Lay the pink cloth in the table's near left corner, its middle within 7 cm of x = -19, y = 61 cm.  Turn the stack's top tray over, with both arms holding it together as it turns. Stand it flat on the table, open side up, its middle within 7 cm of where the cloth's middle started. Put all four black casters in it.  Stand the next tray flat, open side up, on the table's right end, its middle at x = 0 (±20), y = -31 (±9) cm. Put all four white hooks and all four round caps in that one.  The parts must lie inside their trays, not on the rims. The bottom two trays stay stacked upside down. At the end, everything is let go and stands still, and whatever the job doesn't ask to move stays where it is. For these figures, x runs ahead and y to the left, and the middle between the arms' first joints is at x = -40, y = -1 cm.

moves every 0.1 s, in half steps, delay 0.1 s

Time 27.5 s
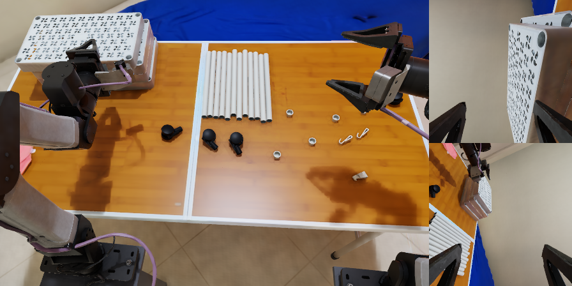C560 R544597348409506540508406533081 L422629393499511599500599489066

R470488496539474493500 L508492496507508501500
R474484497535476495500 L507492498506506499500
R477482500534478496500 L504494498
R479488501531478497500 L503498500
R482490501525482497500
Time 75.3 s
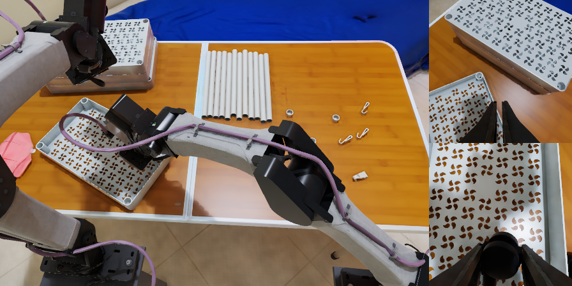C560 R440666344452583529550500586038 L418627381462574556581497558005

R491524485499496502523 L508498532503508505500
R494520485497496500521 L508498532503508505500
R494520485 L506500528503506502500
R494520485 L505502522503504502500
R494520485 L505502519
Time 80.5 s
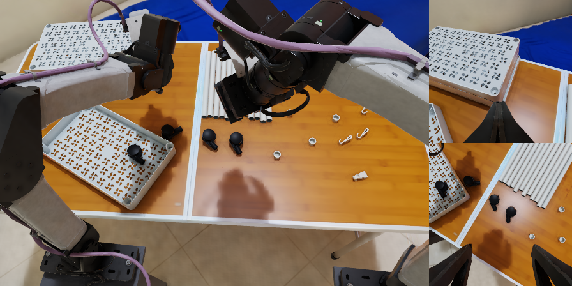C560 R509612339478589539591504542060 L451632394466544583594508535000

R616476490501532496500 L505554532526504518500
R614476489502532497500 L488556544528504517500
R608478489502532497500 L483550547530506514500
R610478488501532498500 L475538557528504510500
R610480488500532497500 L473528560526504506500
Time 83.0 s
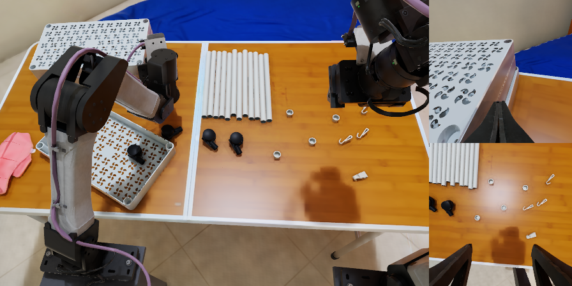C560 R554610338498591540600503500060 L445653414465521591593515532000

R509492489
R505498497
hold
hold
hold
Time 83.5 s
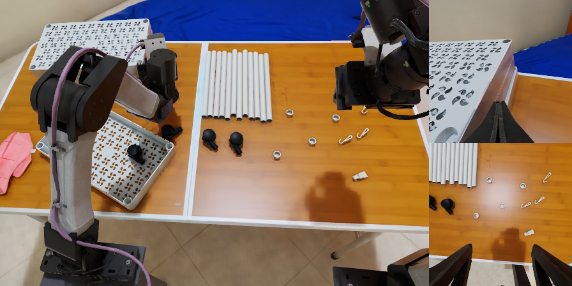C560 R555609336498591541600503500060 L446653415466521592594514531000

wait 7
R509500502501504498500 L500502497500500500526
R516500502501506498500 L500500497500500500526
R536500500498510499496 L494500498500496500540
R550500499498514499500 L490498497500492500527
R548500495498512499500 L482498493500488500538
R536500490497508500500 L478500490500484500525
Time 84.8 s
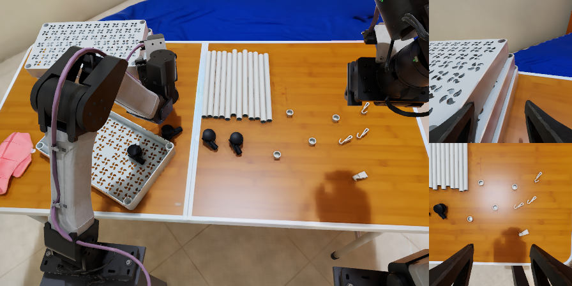C560 R562609338502591541600501491057 L445653414465521591594514532062

R517500488 L473500489500482500525
R507502488 L474500487498480499514
R500502487 L479500491498484499507
R497502488 L483502492498488499500
R497502488 L500486477498498499500
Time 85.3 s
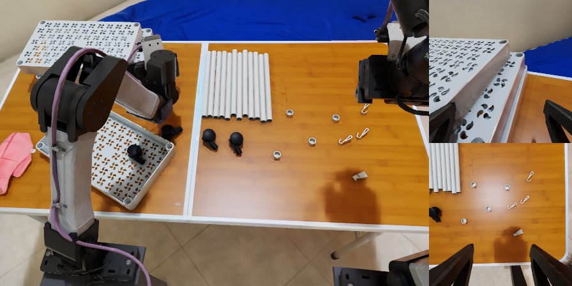C560 R565609338504591540599501490057 L442654413459521589591515539087

R497502488 L512470459498506499500
R497500490 L522456443498512499500
R498500493 L532432444505516497500
R497500498 L537426460506516499500
L532434472501516506500
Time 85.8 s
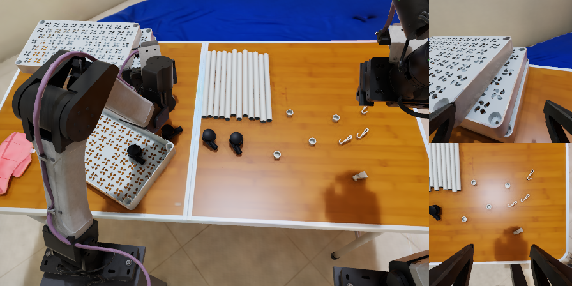C560 R565609337503592540600501490057 L443650404462523590592516535087

L527428473495518516500
L523422465490522525500
L519434469491520524500
L502448476490520528496
L482466481488522534500
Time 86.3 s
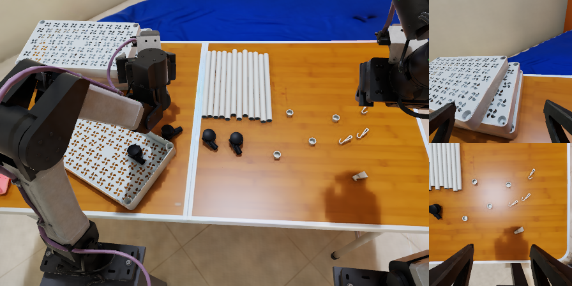C560 R564609337502592540600502490057 L446635399470519593593525525085

L454486484486524537495
L434486493491524537500
L428486501495524535500
L437482506500528536500
L444474506503530535500
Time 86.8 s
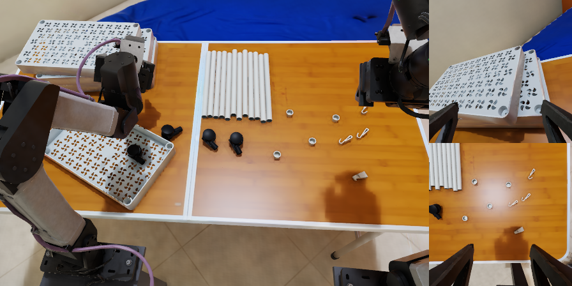C560 R564609337502592540600502490057 L431638396473524593588545514081

L445466508507532536500
L445462508511532537495
L444462509513532538495
L444464509512532540495
L446470510510532542500
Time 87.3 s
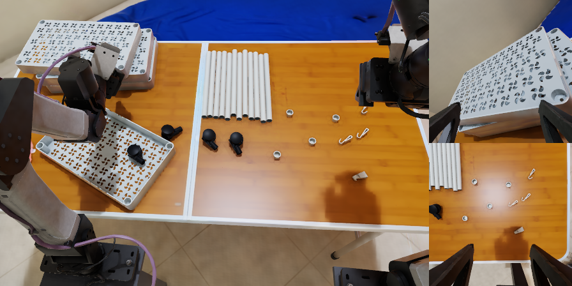C560 R564609337502592540600502490057 L412637396479519596576565504076

L447482509509532543500
L448490510508532545500
L448490510508532547500
L447482512511532547500
L445472515514532550495
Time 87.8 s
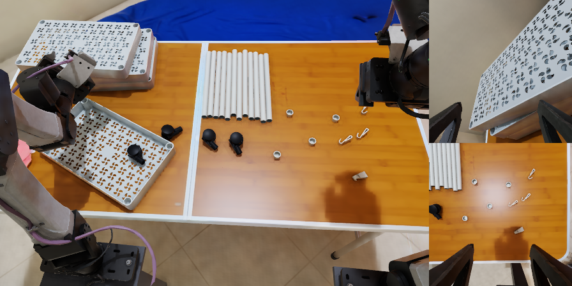C560 R564609337502592540600502490057 L394639395486516598558581495074

L443470516514532550495
L443474516514530552495
L445478515513528551500
L446482513513528551500
L453484511511526547500
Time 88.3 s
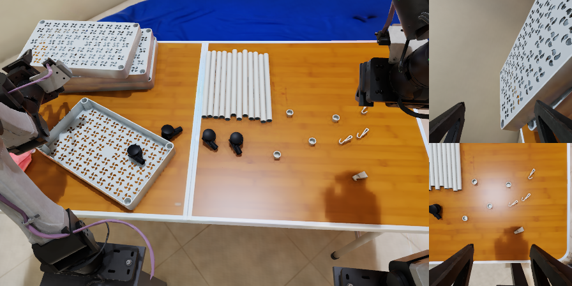C560 R564609337502592540600502490057 L377638397494508600532595495068

L467484509509522540500
L478486508508520535500
L483490509508518529500
L483494509506516525500
L482494506505512519500
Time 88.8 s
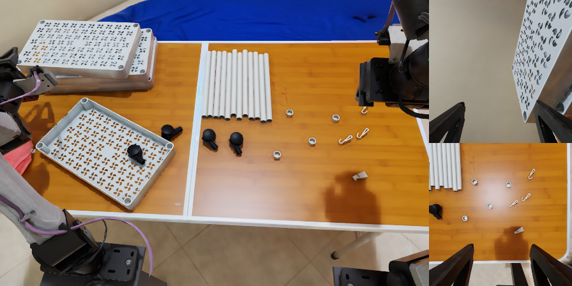C560 R564609337502592540600502490057 L370637397500503600513599497068

L488494506503510515500
L492494507503510512500
L491496508503510510500
L489498507503508510500
L487500507503508510500
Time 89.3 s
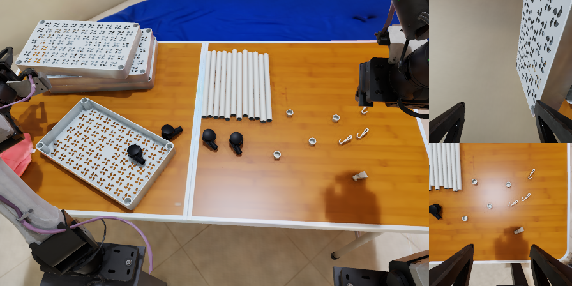C560 R564609337502592539600502490057 L366636397504501600503600499068

L491500505501506508500
L495498506501506506500
L501496506500506503500
L502498507
L502498507
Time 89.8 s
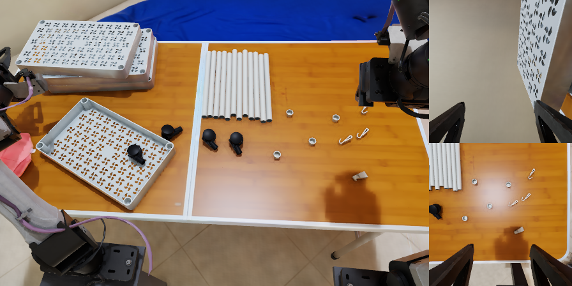C560 R564609337502592539600502490057 L364636397505501600500600499068

L499498507
L501500506
L500506503
L502510501
L500508500
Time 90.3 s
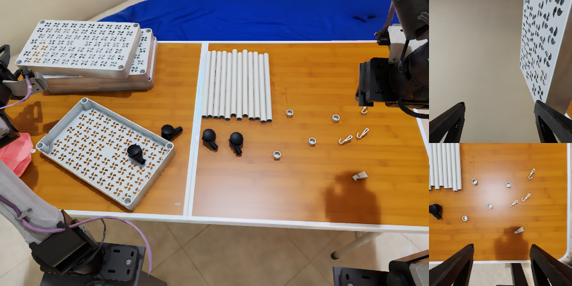C560 R564609337502592539600502490057 L365636398507500600499600500068

hold
hold
hold
hold
L486506502
L472514503500502500500
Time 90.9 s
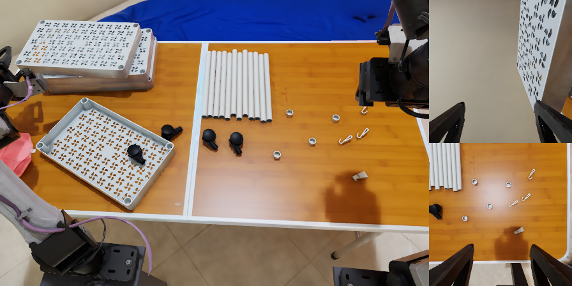C560 R564609337502592540600502490057 L364637398507501600500600499068

L452530505500504500500
L441542507500508500500
L454556507500508500500
L471564505500508500500
L497568507500508500500
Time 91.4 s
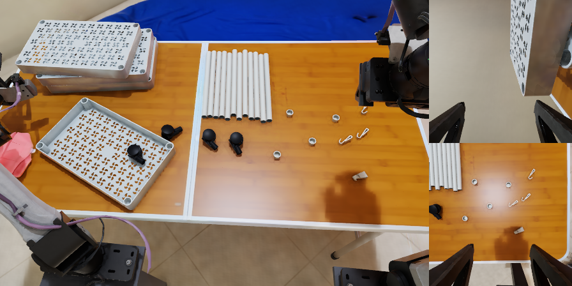C560 R564609337502592540600502490057 L353646399508502600501600498068

L507564511502506501500
L513544528
L517526547503502502500
L518504558505502504500
L520494562
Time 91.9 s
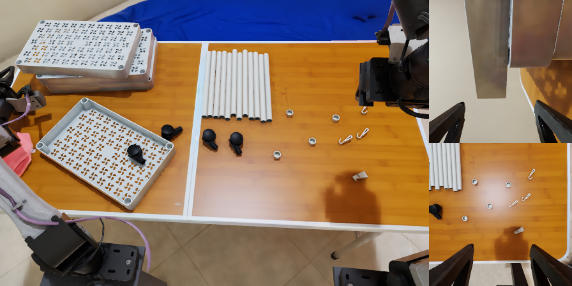C560 R564609337502592540600502490057 L354657405512502599501600497068

L514498550
L504508539
L498508519497496498500
L493502502498494499500
L497500498498496499460
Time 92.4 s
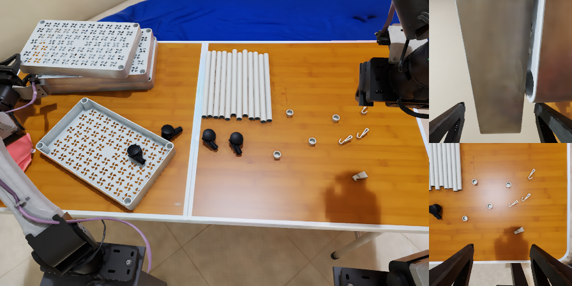C560 R564609337502592540600502490057 L355655411513501599499600499068

L500500497500496500460
L503500500500498500460
L503500500500498500466
L503500500500498500466
L503500500500498500466
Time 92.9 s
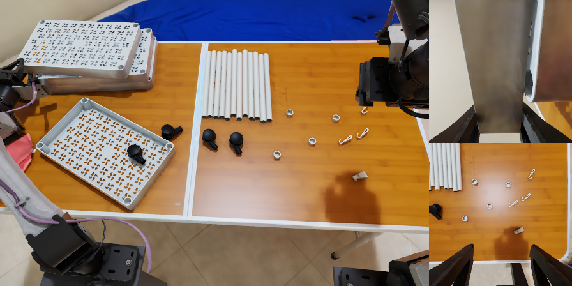C560 R564609337502592540600502490057 L355655411513501599499600499035

L502486497
L501472496
L501444493
L501414493
L502402494
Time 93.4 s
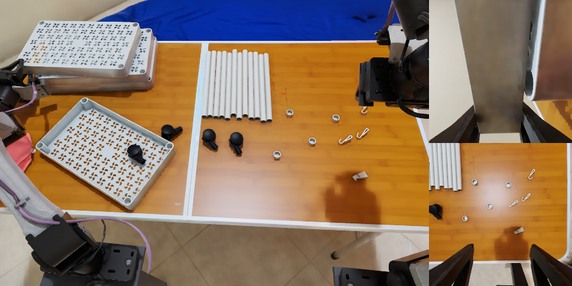C560 R564609337502592540600502490057 L355654410511504599501600496035

L500394497506500502490
L498410499507500503490
L498434499507500503490
L500450497506500502490
L500454497507500503490
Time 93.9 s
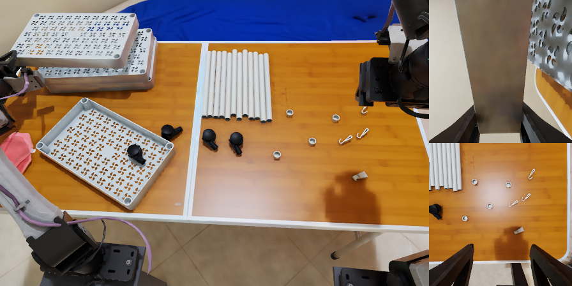C560 R564609337502592540600502490057 L355647410511505599501600495035

L498450499509502505490
L498444499511502506490
L497446500511500506490
L499452502509500505490
L500470500507502501490
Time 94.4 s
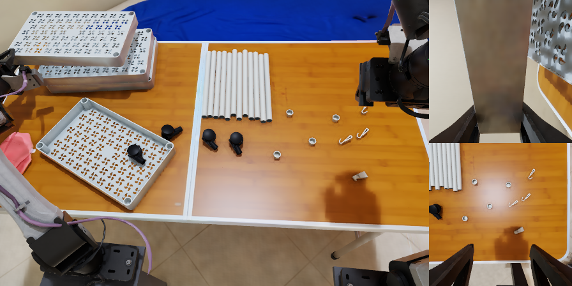C560 R564609337502592540600502490057 L355643410511503599499600497035

L500488500
hold
hold
L499504502
L500504503
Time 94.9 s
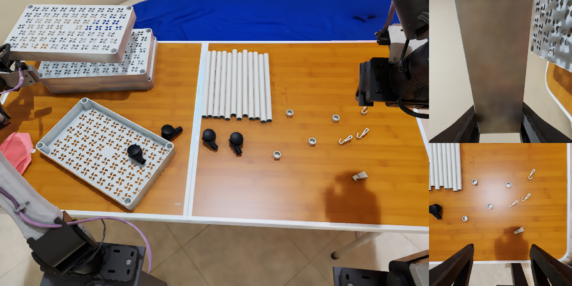C560 R564609337502592540600502490057 L355640410511501599500600499035

L499506502
L499506502
L499508502
L499508502
L499510502
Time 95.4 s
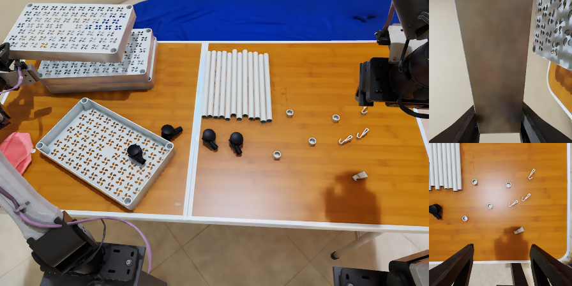C560 R564609337502592540600502490057 L355640410512500599500600500035

L500510500
L500512500
L500512500
L513500493497504500490
L528486484497510500490
L551474469497518500490
L571460457497524500490
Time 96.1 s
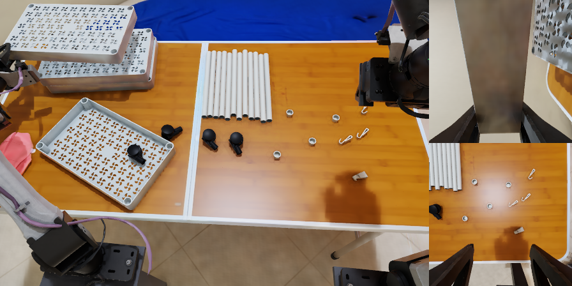C560 R564609337502592540600502490057 L356641409513501599501600499035

L565446460502524504490
L571440459503524505490
L576452456503526505490
L590468449500528503490
L596468447502532504490
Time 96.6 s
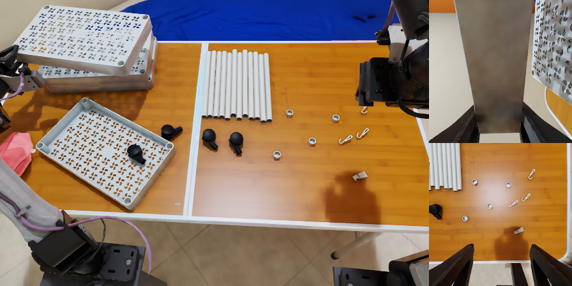C560 R564609337502592540600502490057 L367636402526502596501600498035

L594466447503530505490
L596464447503532505490
L601466447503532505490
L601470447502532504490
L599474446502532504490
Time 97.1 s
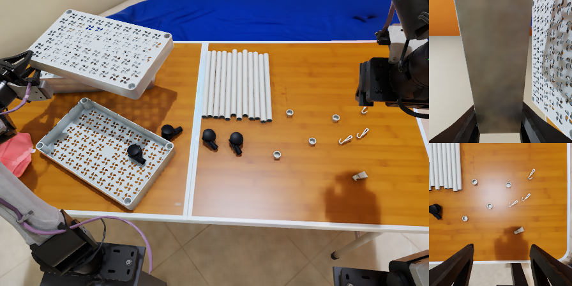C560 R564609337502592540600502490057 L384631391544501590501600499035

L596478447502532501490
L596480444502532501490
L596482444499530502490
L597482442497530500490
L596482444497530500490
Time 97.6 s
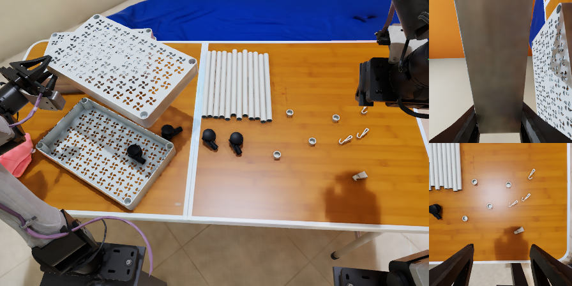C560 R564609337502592540600502490057 L399628383558500582499600501035

L595490442496530499490
L592496443494530498490
L592498443493530497490
L590496442493528497490
L590496442493528497490
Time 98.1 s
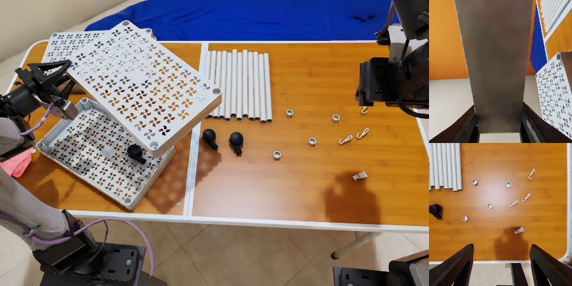C560 R564609337502592540600502490057 L417623373573500568497600504035

L589498440491528495490
L587500442489528494490
L587504442487528494490
L587502442487526494490
L586502441487526494490
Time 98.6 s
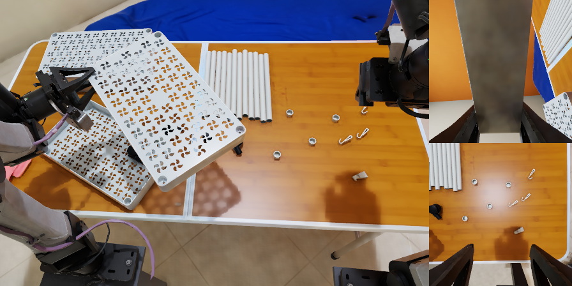C560 R564609337502592540600502490057 L431620364584500555496600506035

L583506441485526493490
L582510442484526495490
L581508444482524493490
L579504443484524495490
L578508444481524495490
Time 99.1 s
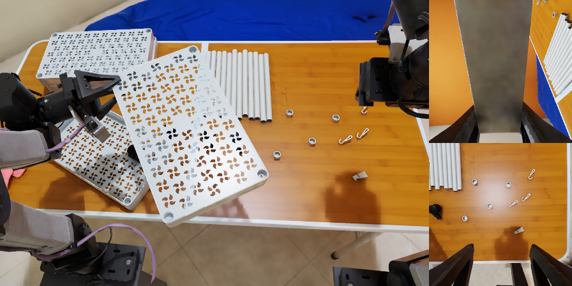C560 R564609337502592540600502490057 L449616353593499536497599510035

L576510446478522495490
L576510446478522495490
L575512447477520497490
L574516452477518497490
L572514455478516498490
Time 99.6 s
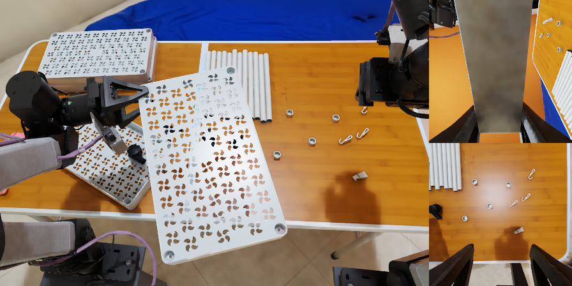C560 R564609337502592540600502490057 L464613343598499519499599510035

L572514455479516501490
L571514457479516501490
L571512457480516502490
L571508459483516502490
L571504462485514503490
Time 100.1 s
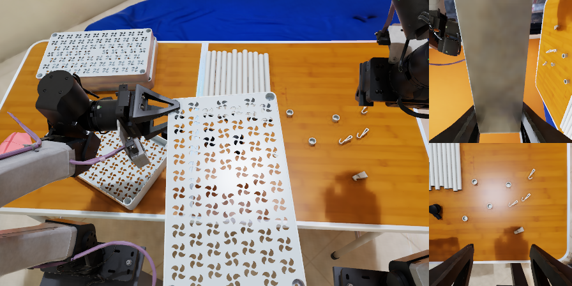C560 R564609337502592540600502490057 L481612331600499499501600506035

L570498464488514503490
L556500475488510503490
L541504484488504506490
L522512497465500508490
L512514504446496510490
